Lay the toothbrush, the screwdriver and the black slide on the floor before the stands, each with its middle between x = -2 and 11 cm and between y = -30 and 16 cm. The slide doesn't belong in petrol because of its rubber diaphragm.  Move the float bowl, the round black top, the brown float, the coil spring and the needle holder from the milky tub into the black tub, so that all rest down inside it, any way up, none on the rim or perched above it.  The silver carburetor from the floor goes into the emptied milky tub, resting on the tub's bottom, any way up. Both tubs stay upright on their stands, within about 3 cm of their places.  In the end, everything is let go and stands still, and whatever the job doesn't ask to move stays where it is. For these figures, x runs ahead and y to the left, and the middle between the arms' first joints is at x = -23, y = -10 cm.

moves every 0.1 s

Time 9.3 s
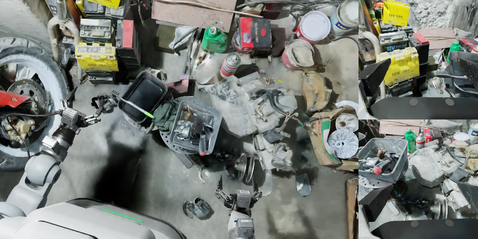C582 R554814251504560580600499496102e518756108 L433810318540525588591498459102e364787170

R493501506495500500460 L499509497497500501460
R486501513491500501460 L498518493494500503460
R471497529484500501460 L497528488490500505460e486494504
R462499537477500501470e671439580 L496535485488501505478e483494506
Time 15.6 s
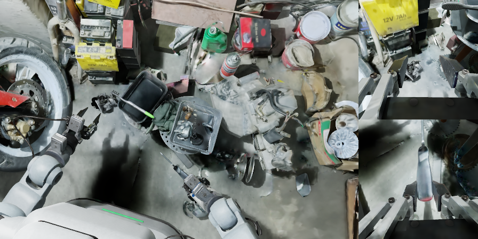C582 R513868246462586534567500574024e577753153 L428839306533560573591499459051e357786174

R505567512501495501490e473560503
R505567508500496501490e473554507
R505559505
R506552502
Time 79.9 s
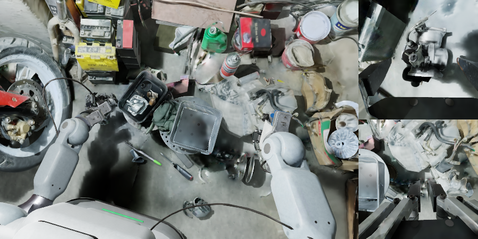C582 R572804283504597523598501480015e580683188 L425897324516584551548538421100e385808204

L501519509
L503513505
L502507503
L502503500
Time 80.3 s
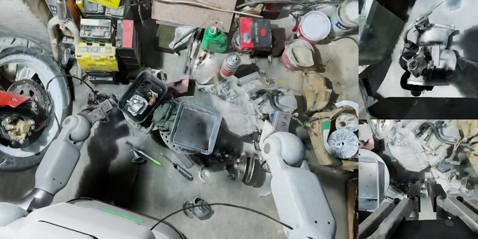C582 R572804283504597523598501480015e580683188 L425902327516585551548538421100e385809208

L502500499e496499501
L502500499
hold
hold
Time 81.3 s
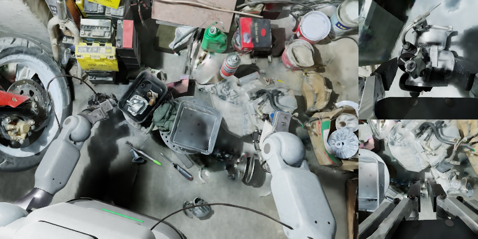C582 R572804283504597523598501480015e580683188 L426902327516585551548538421076e384809208

L500500500500500500460
L500500500500500500460
L500500500500500500460
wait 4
L500491499501500501490
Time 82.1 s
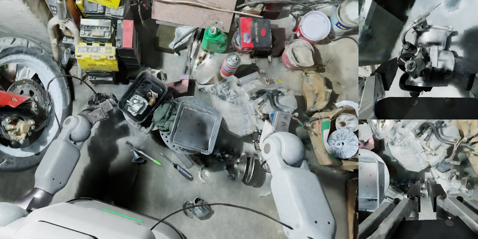C582 R572804283504597523598501480015e580683188 L425901326516585551548538421076e384809208

L500482499
L496465496505497506490
L492452493510494512490
L495442489513498519490
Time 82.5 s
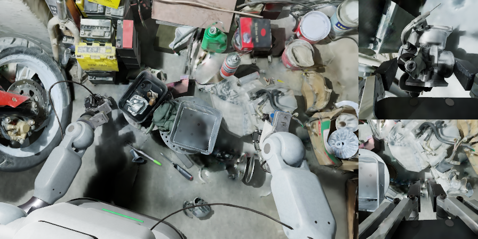C582 R572804283504597523598501480015e580683188 L421888323500582558545552427076e383808201

L495437489513502525490
L496431499508509525490
L497429504503514525490
L499423517502517521490
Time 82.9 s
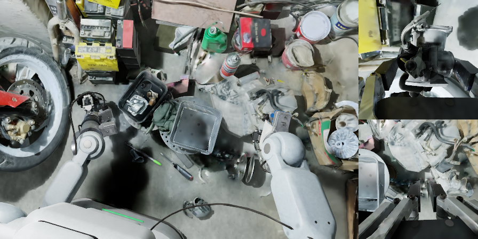C582 R572804283504597523598501480015e580683188 L419863322482573565510568427076e388807196

L509425518498519517490e484504533
L518425521499518509490e496505534
L524427520499516502490
L533434517501513492490
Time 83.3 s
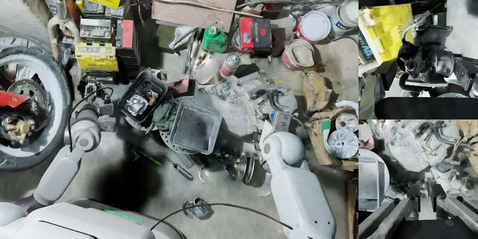C582 R572804283504597523598501480015e580683188 L427837327492575565484564424076e384809209

L543438516502509483490
L550450508501505475490
L555455506502502471490e510502515
L558465499501502472490e505501509
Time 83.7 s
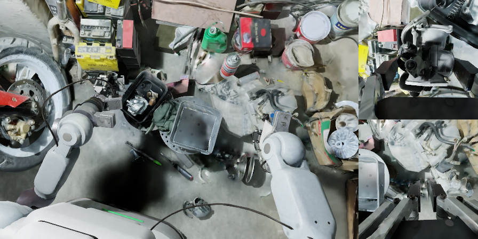C582 R572804283504597523598501480015e580683188 L450819328524573564502566425076e389810216

L559470496501503474490
L563479487501506480490
L561485482502508486490e504500499
L562491474505512496490e490499510
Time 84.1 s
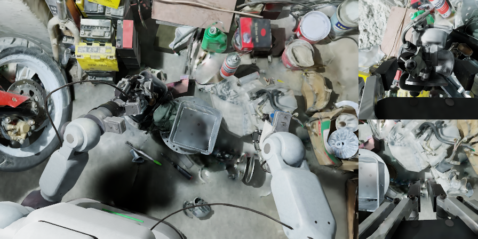C582 R572804283504597523598501480015e580683188 L476811322548563562511565425076e393811216

L559496470508515505490
L561498465509518510490
L559500463510520514490
L556503465506519511490e511498536
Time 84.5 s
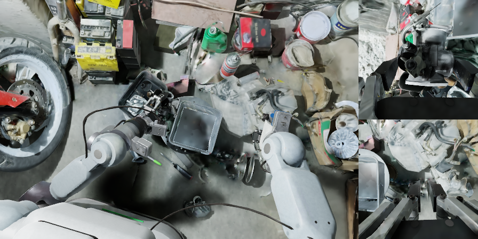C582 R572804283504597523598501480015e580683188 L499812307554564556483573434076e394810223

L552504468502517508490e515496537
L540505479497512503490
L535503485493508498490
L522502494493503496490
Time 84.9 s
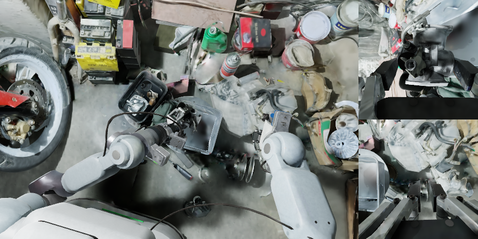C582 R572804283504597523598501480015e580683188 L515815297560568542470568433076e400809232

L513501500495501496490e501497516
L505499503498500498490e495497516
L500498505
L501497502
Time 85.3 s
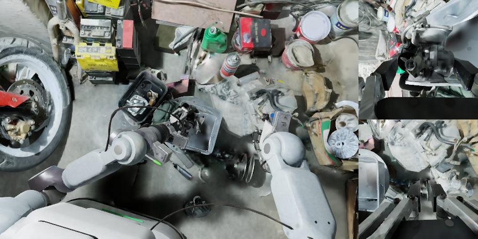C582 R572804283504597523598501480015e580683188 L517815297562568539471566431076e400809235

L500497502
L500497502
L500497502
L501498501
L501498501
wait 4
L504509499496501500490
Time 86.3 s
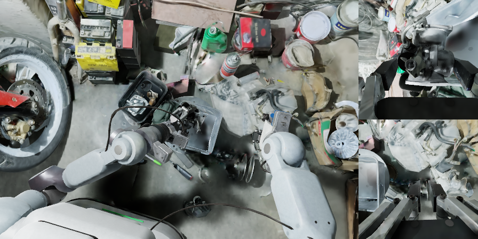C582 R572804283504597523598501480015e580683188 L518815297562568539471566431076e401809236

L509518497492501501490
L513534497486500503490
L515544496481499504490e514494522
L509544499483498505490e507493525
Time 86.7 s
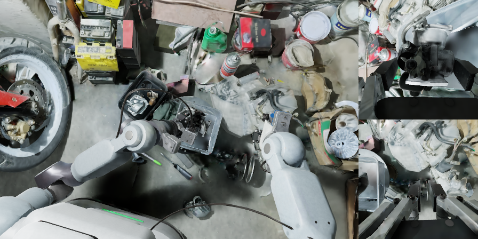C582 R572804283504597523598501480015e580683188 L523828295560576523470549418076e406808239

L503538503488497506490
L501528500493498504490
L501519498496499502490e497498507
L500510500e494498507
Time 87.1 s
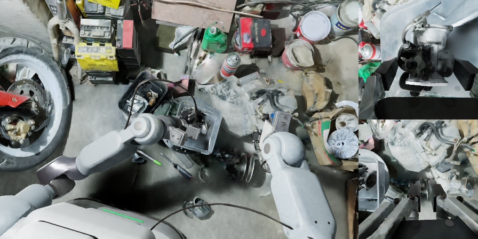C582 R572804283504597523598501480015e580683188 L524837296556581518470540413076e407806243

L498505500
L499502500
L499502499
L499502499
L499502499
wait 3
L500500500500500500514
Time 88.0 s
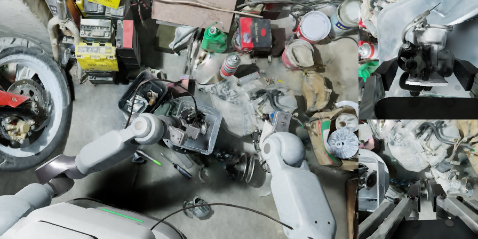C582 R572804283504597523598501480015e580683188 L524838296556581518470540413076e407806244

L500500500500500500514
L500500500500500500513
hold
hold
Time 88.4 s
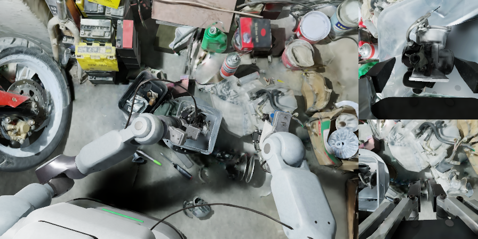C582 R572804283504597523598501480015e580683188 L524837296556581518470540413089e407806244

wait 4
L495492498
L489483496500500499500
L483467494496497491500
L479458492492493484500e471506482
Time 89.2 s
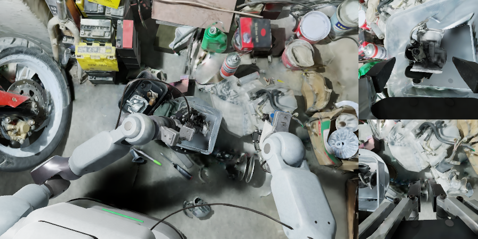C582 R572804283504597523598501480015e580683188 L519829293562577516475538411089e402807241

L482464495488491480500e473508469
L489472497487491477500
L492484499487492480500
L495490499489493484500e493504470
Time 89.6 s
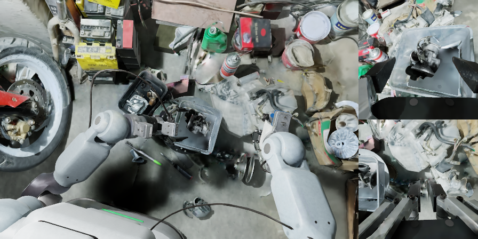C582 R572804283504597523598501480015e580683188 L515819291579561511492527404089e396810228

L498493501492495490500e491501487
L497499501495497494500
L499500501498499497500
L499502500e497500500
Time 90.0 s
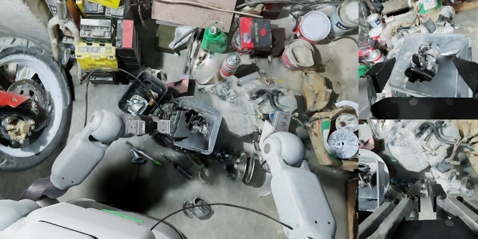C582 R572804283504597523598501480015e580683188 L515817292584553510499520402089e394810224

hold
hold
hold
hold
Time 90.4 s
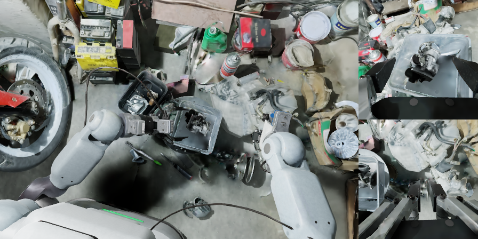C582 R572804283504597523598501480015e580683188 L515817292584553510499520402089e393810224

hold
hold
hold
hold
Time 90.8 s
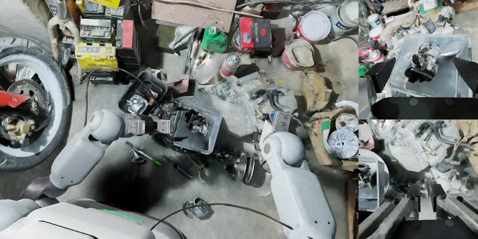C582 R572804283504597523598501480015e580683188 L515817292584553510499520402089e393810224

hold
hold
hold
hold
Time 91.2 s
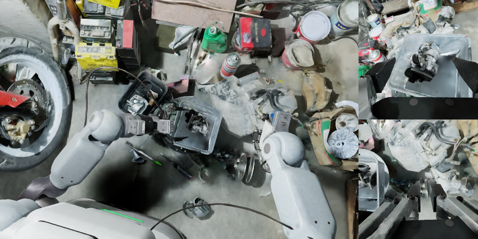C582 R572804283504597523598501480015e580683188 L515817292584553510499520402089e393810224

hold
hold
hold
hold
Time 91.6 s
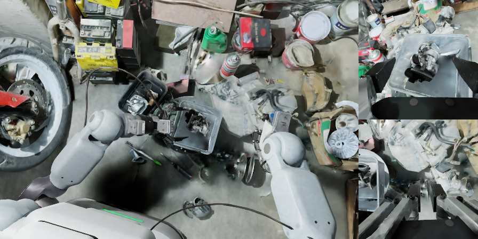C582 R572804283504597523598501480015e580683188 L515817292584553510499520402089e393810224

done
